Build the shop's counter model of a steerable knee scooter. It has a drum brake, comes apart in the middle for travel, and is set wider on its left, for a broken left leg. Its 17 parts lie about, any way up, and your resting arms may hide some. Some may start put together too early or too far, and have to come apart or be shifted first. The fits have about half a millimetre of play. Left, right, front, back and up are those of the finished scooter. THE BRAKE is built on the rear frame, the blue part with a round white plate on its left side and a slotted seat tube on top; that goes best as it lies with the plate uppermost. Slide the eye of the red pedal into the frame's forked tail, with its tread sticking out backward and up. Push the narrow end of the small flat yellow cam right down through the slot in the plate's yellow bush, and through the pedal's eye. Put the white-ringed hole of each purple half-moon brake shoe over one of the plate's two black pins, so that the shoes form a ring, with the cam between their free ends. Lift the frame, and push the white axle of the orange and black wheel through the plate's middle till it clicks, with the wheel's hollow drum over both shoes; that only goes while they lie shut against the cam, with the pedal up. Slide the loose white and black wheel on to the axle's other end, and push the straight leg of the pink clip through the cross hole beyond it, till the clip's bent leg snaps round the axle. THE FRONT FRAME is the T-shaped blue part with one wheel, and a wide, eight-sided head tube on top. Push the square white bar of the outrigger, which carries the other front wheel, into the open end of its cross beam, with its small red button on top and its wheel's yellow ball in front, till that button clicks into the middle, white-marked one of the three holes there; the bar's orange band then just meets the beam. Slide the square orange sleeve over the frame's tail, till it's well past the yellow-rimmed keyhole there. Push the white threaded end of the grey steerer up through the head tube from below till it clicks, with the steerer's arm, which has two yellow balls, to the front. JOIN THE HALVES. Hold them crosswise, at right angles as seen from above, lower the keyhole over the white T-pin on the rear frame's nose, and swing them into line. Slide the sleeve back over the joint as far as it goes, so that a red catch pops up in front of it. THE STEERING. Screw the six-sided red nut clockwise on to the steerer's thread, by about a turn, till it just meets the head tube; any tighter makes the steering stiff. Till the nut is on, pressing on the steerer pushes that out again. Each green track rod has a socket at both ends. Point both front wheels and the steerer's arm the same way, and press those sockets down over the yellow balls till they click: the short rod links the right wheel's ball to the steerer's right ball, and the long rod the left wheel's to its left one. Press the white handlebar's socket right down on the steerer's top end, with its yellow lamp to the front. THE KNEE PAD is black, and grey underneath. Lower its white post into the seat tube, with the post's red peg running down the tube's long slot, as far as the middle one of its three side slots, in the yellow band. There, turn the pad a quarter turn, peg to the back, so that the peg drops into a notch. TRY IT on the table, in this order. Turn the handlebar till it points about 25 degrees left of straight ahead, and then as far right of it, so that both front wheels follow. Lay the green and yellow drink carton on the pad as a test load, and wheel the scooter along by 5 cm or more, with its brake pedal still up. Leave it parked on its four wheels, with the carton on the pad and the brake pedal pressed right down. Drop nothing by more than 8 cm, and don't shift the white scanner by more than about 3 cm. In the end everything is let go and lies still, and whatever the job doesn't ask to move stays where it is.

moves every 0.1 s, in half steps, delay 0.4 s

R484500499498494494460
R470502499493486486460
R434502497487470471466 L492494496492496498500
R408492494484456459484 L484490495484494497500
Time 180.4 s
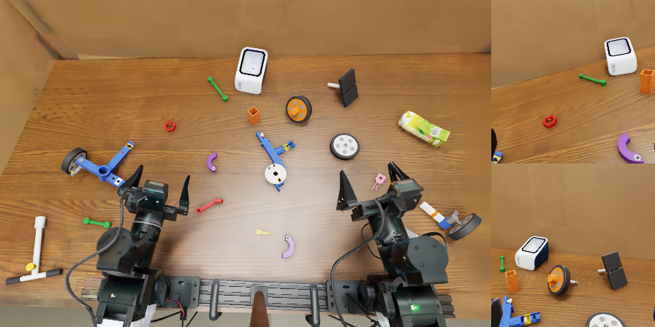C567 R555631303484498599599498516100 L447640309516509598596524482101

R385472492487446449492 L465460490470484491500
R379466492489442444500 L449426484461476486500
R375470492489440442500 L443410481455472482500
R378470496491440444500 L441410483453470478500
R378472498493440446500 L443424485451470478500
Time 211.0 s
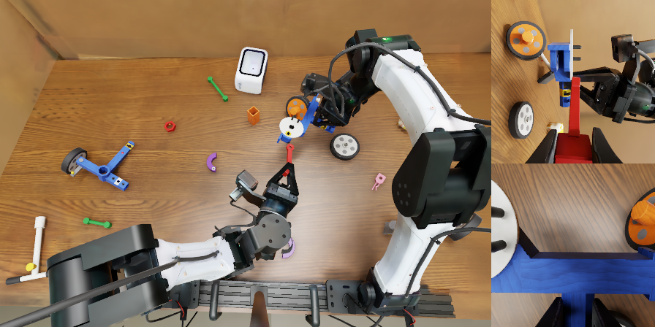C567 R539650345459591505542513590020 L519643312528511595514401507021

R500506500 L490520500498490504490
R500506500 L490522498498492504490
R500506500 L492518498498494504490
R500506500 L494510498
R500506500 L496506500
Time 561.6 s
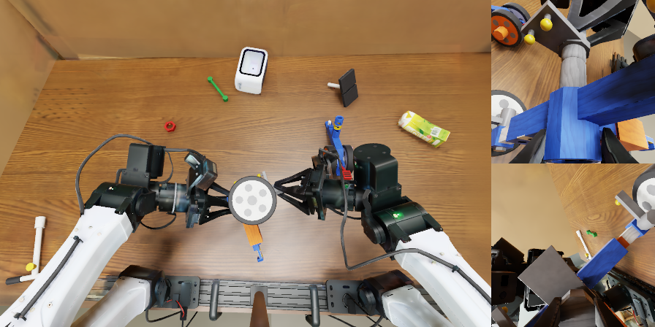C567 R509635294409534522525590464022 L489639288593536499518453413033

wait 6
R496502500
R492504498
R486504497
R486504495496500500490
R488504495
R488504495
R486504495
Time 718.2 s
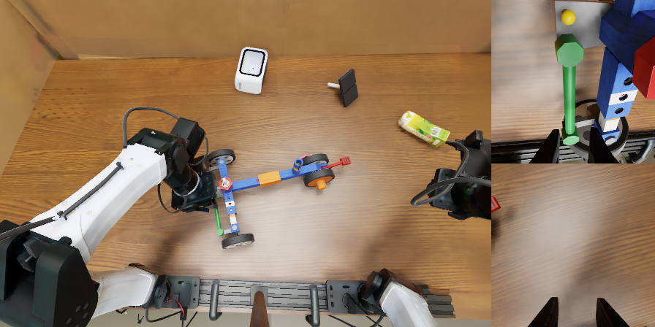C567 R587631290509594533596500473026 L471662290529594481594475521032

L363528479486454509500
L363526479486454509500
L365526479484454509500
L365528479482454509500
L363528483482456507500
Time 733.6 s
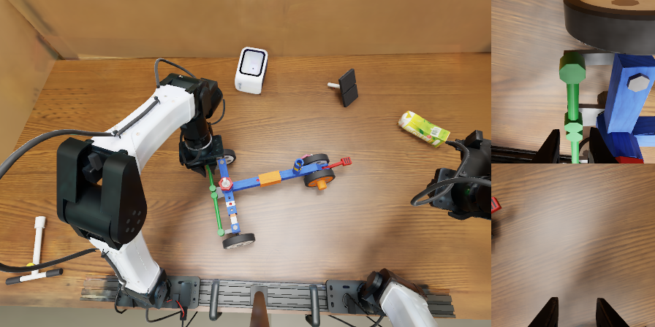C567 R587631290509594533596500473026 L468663313504596473598501519017

L500494506
L500494504
L500494502
L500496500
L500496502
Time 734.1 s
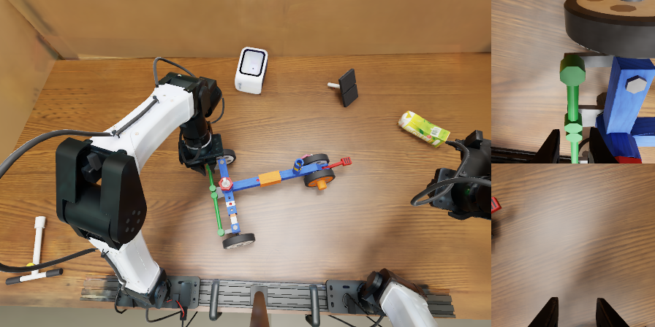C567 R587631290509594533596500473026 L468662314504596474598501519017

L500496500
L500496500
L500496500
L500496500
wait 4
L500484504498498500527
L498468508498498500527
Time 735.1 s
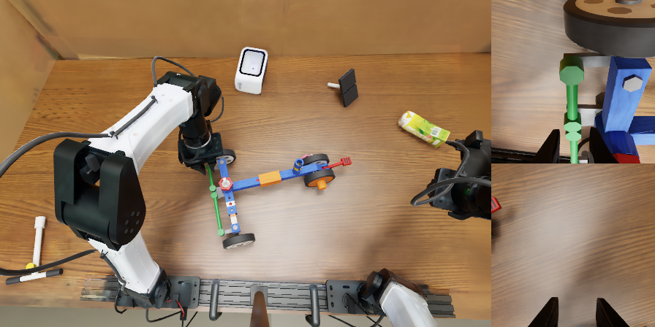C567 R587631290509594533596500473026 L468661314505597475598500519017

L506440510504494502513
L512424503508492504500
L535416480522480507500
L554414459535470510500
L561444443535466512500
L549482440527462513500
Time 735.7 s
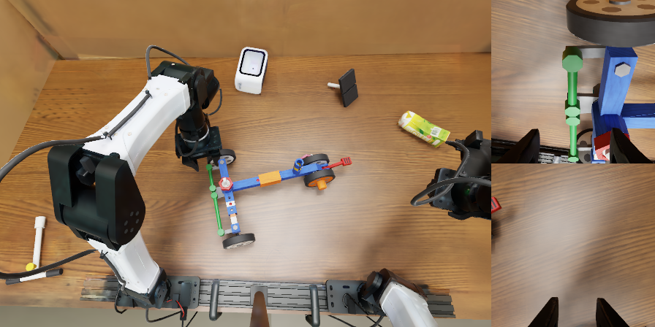C567 R587631290509594533596500473026 L468653315505597476598501522044

L522552457513466515500
L507596474503474514500
L493598480495484514500
L489580483493492512500
L493550486494496510500
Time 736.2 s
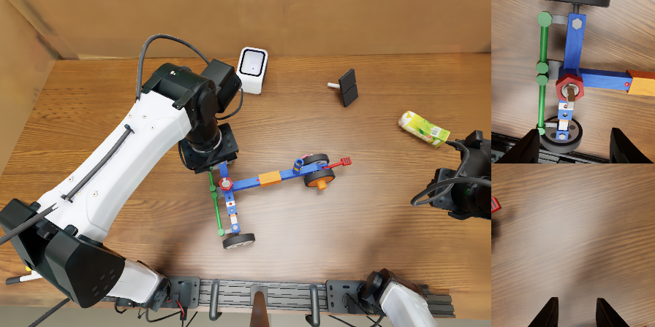C567 R587631290509594533596500473026 L480640308506600502593494537044

L493534486494500508500
L495526486494502508500
L495524488494502508500
L495524488494502508500
L497524488494502508500
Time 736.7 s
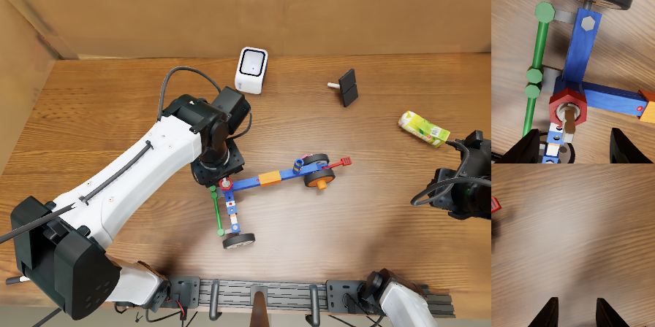C567 R587631290509594533596500473026 L480651307503600502590496544044

L498522490496502506500
L498516494496502504500
L498512496
L500508498
L500506498
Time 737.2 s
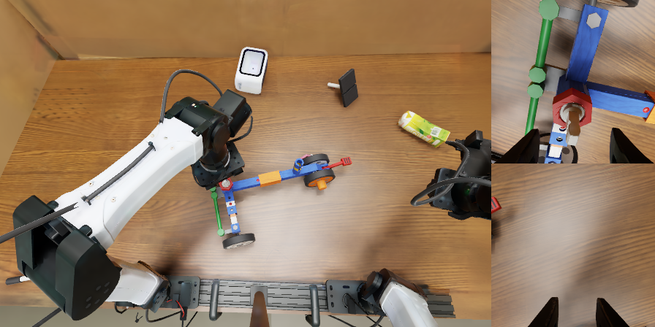C567 R587631290509594533596500473026 L480653306501600502590498544044

hold
hold
hold
hold
hold
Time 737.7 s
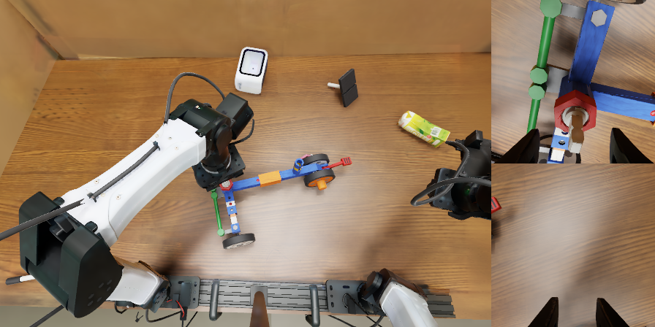C567 R587631290509594533596500473026 L479655305500600500590500543044

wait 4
L502500500
L504500500
L504500500500498498500
L502498500500494498500
L502510500
L502518500
L500522498
L500520500
L500512500
L500512500
L502512500
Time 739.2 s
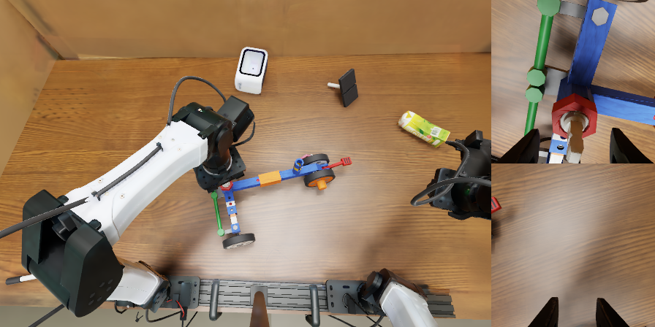C567 R587631290509594533596500473026 L480657305500600501590500544044

L502516500
L500514500
L500510500
hold
L502500502500496498490
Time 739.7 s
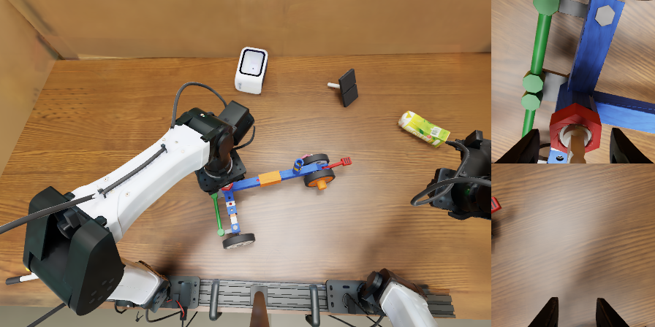C567 R587631290509594533596500473026 L480660305500600501590500544044

L502500502500496498490
L502500502500496498495
hold
hold
hold
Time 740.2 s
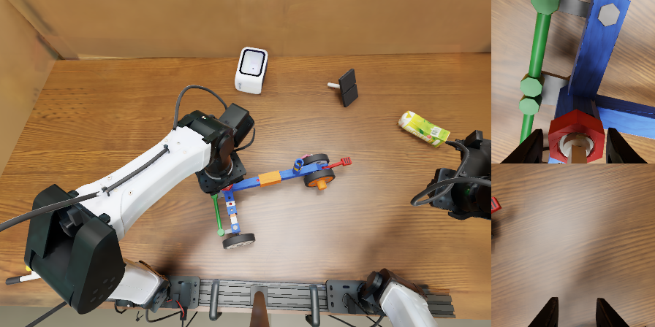C567 R587631290509594533596500473026 L480662305500600500590500544035

hold
hold
hold
hold
L500500500500542500500
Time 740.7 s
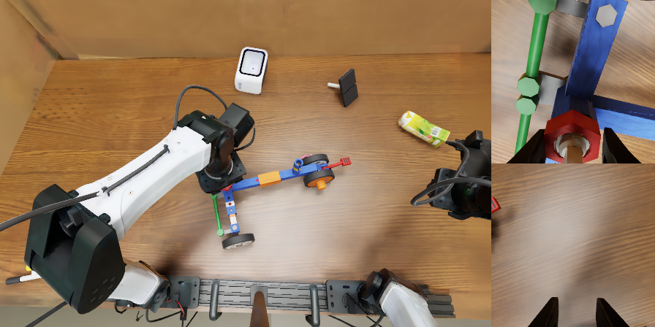C567 R587631290509594533596500473026 L480662305500600500589500545035

L500500500500584502500
L500498500500618502500
L500498502500636500500
L500498502500604500500
L500498502500566500500
L500496502502536500500
L500496502502520500500
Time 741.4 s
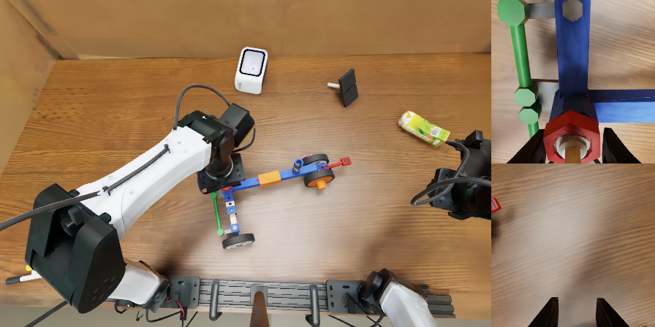C567 R587631290509594533596500473026 L479662305500600499600500504034

L500496502502512500500
L500496502502508500500
L500496502
L500498502
L500496502
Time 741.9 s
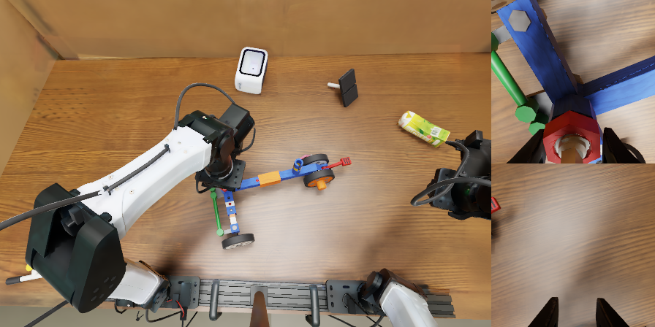C567 R587631290509594533596500473026 L479662305500600499597499477034

hold
hold
hold
hold
hold
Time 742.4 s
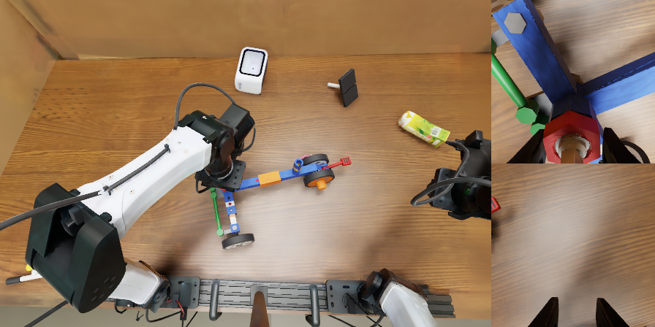C567 R587631290509594533596500473026 L479662305500600499597499475034

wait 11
L500498502500546500500
L500498502500592500500
L502498502500584500500
L502498502500558500500
L502498502500530500500
L500498502500518500500
L500498504500510500500
L500498504500508500500
hold
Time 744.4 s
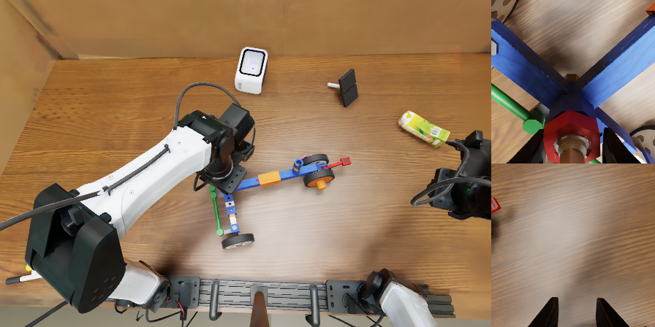C567 R587631290509594533596500473026 L479662305500600498582499443034

hold
hold
hold
hold
hold
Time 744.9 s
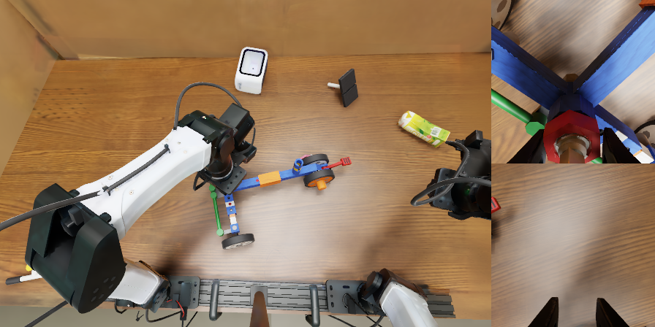C567 R587631290509594533596500473026 L479662305500600499579499438034

L498506496
L498506496
L498506496498498502510
L498506496498498502510
L498504496498498502505
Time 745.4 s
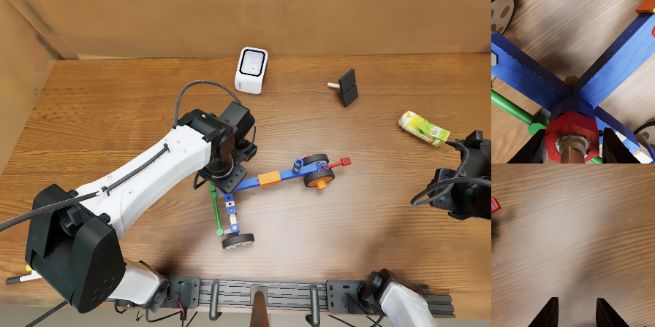C567 R587631290509594533596500473026 L479661306501600499579499438034

L498504496
L498504498
L500504498
L500492498
L500480498
